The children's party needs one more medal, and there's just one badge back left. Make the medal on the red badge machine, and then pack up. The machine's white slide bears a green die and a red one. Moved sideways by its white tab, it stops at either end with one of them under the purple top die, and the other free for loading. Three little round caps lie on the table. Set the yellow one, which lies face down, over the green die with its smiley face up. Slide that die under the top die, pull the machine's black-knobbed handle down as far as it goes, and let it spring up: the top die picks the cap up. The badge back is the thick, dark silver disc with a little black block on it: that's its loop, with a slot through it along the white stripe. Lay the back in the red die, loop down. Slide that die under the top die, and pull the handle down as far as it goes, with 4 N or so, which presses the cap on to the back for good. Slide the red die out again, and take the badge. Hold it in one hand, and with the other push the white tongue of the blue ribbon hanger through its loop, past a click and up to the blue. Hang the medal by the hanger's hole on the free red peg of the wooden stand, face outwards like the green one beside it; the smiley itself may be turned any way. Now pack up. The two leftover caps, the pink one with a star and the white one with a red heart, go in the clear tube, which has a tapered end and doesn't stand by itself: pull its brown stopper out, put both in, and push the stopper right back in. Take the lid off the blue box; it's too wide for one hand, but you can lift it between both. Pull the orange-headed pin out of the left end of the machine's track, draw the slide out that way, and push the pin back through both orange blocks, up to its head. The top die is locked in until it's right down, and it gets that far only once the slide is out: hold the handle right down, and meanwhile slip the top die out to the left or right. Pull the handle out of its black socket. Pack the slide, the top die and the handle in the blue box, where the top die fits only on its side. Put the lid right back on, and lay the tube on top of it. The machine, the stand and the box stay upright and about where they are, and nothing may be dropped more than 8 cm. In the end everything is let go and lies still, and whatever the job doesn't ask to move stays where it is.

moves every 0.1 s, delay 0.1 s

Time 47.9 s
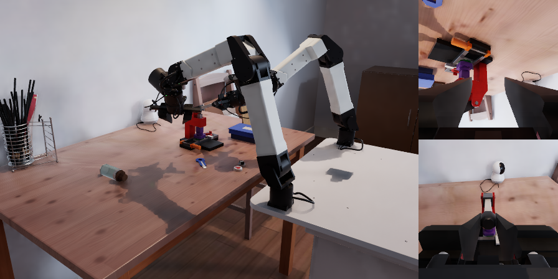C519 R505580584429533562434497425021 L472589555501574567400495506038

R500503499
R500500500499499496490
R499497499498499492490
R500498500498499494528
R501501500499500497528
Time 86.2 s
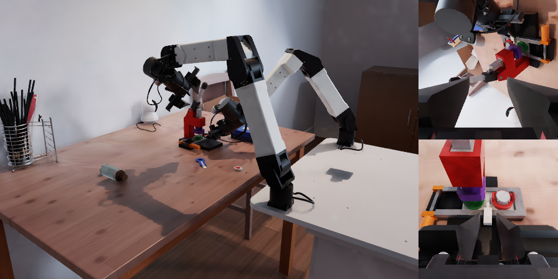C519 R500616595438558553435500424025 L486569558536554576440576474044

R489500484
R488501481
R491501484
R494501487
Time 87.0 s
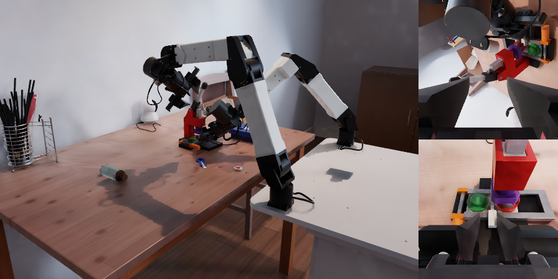C519 R492616586437557553436501423025 L486569558536554576440576474044

R499501494
R498501493
R497501491
R497501492
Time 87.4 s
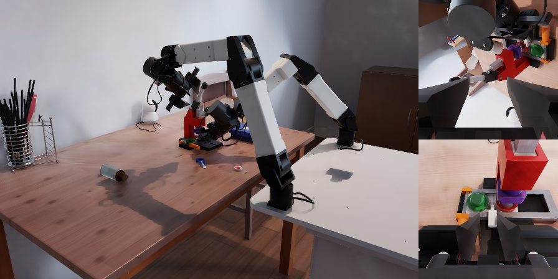C519 R491616585438557554435501424025 L486569558536554576440576474044

R497501492
R498501492
R498500492
R498500492
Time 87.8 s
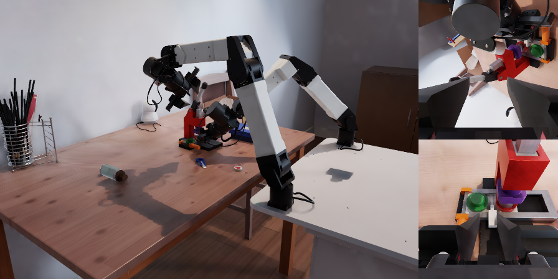C519 R491616585439557555434503425025 L486569558536554576440576474044

R498500492
R498500492
R498500493
R498500493
R498501493
R498501494
R507494493
R515488493
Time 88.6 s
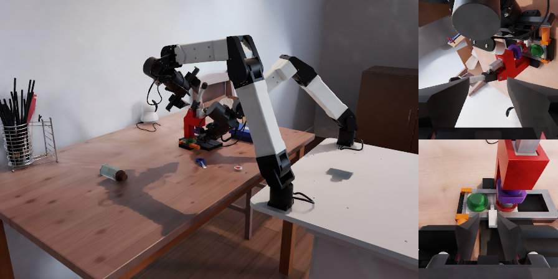C519 R491616585439557555434502425026 L486569558536554576440576474044

R523472488
R525458488
R526449495501503499520
R527450506502505497520
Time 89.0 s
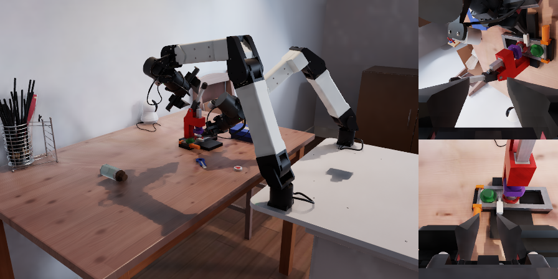C519 R497605575435559548439497421030 L486569558536554576440576474044

R525449512503506496511
R523448512504505496500
R521447515504505495500
R519446519504505495500
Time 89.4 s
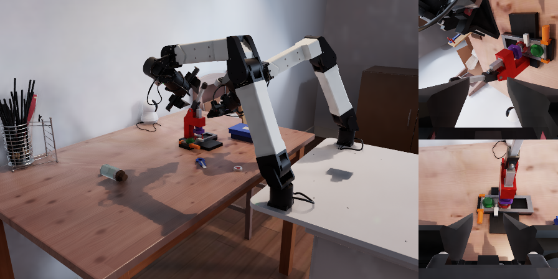C519 R503585573436561546439496421045 L486569558536554576440576474044

R513447525503504494500
R507449529502504494500
R497459540502504493500
R491471546503503492500
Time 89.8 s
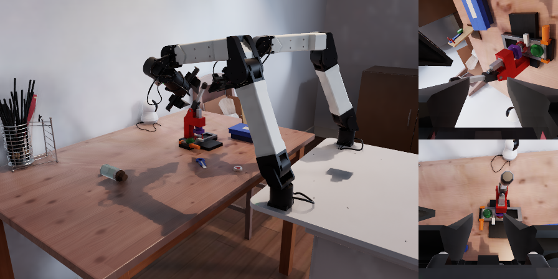C519 R503563576437563545438493422045 L486569558536554576440576474044

R490493541504503492500
R494507532505503493500
R495513524505502495500
R499507521505502497500
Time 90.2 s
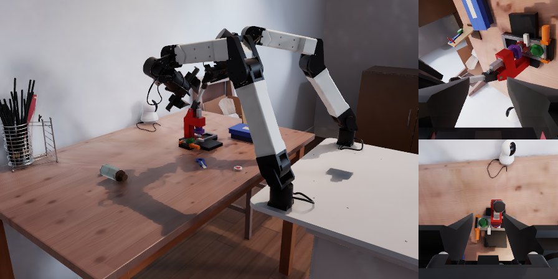C519 R498560584440567544438496422045 L486569558536554576440576474044

R499504521504503498500
R499505520504504498500
R499506521504504498500
R499506521505504498500
